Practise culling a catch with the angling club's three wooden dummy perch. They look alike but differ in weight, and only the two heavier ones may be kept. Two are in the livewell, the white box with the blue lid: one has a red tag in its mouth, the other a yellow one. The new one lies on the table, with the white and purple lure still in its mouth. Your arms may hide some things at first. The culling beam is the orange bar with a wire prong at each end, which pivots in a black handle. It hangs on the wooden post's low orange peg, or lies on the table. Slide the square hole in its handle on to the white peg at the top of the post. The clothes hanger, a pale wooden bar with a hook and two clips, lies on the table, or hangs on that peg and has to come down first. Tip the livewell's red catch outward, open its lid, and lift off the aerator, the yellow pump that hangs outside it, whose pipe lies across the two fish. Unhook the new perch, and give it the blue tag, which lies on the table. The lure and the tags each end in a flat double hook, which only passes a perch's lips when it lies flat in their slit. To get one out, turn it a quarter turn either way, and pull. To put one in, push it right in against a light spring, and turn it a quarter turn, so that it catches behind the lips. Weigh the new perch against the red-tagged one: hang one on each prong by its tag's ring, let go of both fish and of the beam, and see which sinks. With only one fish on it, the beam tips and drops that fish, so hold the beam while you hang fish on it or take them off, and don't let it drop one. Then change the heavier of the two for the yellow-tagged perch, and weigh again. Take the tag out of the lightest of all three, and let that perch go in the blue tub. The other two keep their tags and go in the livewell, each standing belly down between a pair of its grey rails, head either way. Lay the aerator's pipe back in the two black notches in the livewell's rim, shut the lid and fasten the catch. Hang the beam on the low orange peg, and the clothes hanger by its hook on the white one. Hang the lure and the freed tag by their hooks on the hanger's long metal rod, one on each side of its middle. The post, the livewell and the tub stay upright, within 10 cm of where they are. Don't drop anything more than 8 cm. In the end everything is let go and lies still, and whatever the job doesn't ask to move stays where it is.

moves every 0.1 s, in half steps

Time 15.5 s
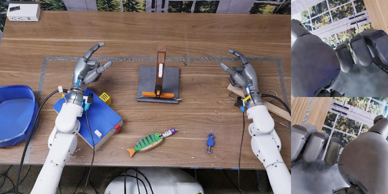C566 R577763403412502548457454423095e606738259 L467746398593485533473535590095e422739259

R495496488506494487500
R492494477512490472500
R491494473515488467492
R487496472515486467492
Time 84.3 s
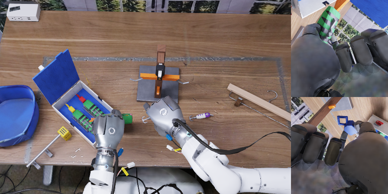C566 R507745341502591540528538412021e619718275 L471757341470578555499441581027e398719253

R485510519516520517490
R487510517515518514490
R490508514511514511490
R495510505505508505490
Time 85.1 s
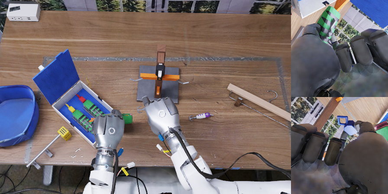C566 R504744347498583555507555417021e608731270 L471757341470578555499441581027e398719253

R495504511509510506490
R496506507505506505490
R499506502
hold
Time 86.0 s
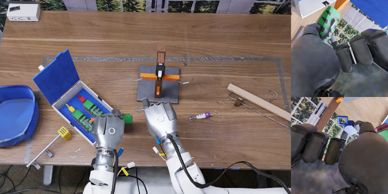C566 R503749347499580560501560420021e604736266 L471757341470578555499441581027e398719253

R497564472501506496490
R493548479
R488538482501504498490e477524463
R484516491e475522470
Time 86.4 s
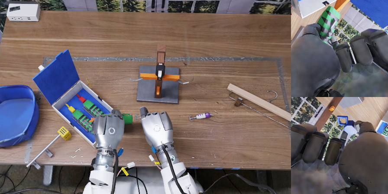C566 R501757343502579561500561421021e599741260 L471757341470578555499441581027e398719253

R481512495
R481502501
R479500501
R479502501
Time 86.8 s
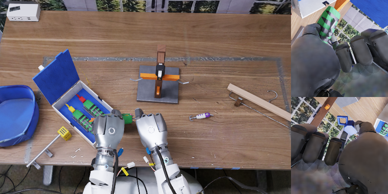C566 R497758343502579561499561421021e595743259 L471757341470578555499441581027e398719253

R481500501
R484500500
R485500500e486508490
R485500500e487508488
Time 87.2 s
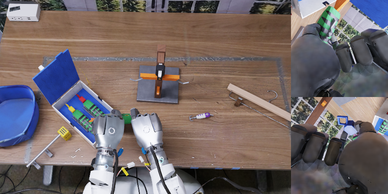C566 R494758343503579561499561421021e591745259 L470757341470578555498442581027e398719253

R485502500
R488500499
R492500498
hold
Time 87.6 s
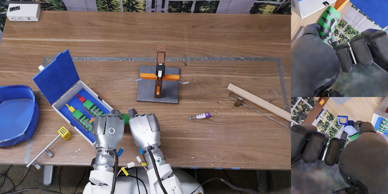C566 R492758343503579561499561421021e589745258 L470757341470578555498442581027e398719253

hold
hold
R498500499484498500490 L500500500515500500490
R498500499469500500490 L501502498531500500490
R498496501463500500490 L501502498539500500490
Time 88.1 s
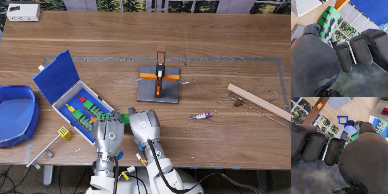C566 R492758343503587549499549413021e588745261 L470757341470570565498431573027e401723250

R498496501463500500490 L501504498539498502490e538554450
R499494502463500500490 L501502498539498502490e544558421
R496494501463500500490 L499500498539498500490
R495492503463500500490 L496500499539498500490
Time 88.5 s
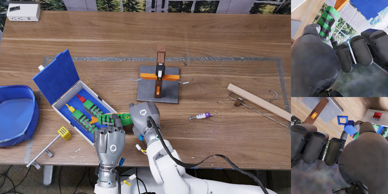C566 R492758343504597524498524403021e585742270 L471758340470550581498414552027e410734238

R495494503463498500490 L496500499539498502490
R496494501465498501490e470488535 L498500499539498502490
R496494501463500500490e469486537 L500500500539498502490
R498496501477502502490 L499500502522500502490
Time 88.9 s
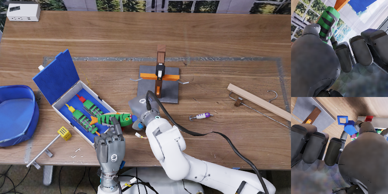C566 R492758344504600499499500400021e580739277 L470759340468528591498404529027e421741232

R498496501494500500490 L501498502508500502490e516508488
Le506502487
hold
hold
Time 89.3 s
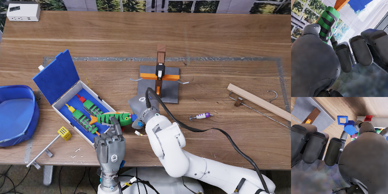C566 R492758344504600498499498400021e580738279 L470758340468526591499404527027e423742230

Re496504493
Re496506493
hold
R499500498498500499524
R499500498498500499524
R499500498500500500519
R503498505e494508490 L494498500
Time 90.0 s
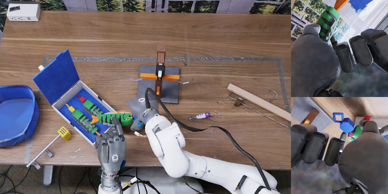C566 R491758343504600498499498400040e581737281 L471759340469526591499404527027e423742230

R503498503e492512483 L494498500
R503500503
R505500504
R503500505
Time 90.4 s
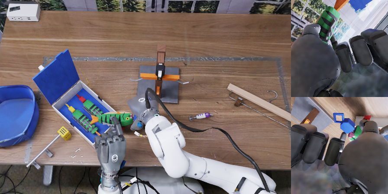C566 R491758343504600498499498400040e581736282 L471758340469526591499404527027e423742230

R503500503
R503470503e543412599
R505440504499500502500e554326668
R513438514507496496500e536356626
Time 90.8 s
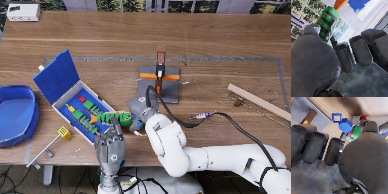C566 R491753342501600495499495400040e587724295 L470758340468525591499404526027e423742230

R522432502512488508492 L502506501e517504469
R530442481506482522492 Le521506460
R542440474504484530494 L488498497493502488490
R549440478504488532500 L482494497488506476490
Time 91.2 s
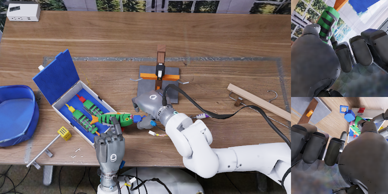C566 R497742339487599499511501401032e603717292 L470759340472531591494405531027e424742224

R541458488504494524500 L491484495493506479490e490486462
R546462504504504516500 L497482495495506480490e497490458
R555460511503508513500 L489488493492506477490
R564452517505510514500 L487484494492506477490
